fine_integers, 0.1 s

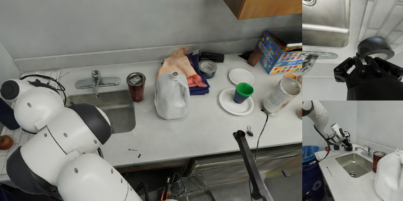R 767 292 43, 59 -6 -81, 9 100 -1, 26. Camera 15 -5 824, 56 -19 -80, -33 -94 0
76741,29207,4324,1103,25089,-478,2551

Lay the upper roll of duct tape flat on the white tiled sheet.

76790,29263,4550,1031,24988,-383,0
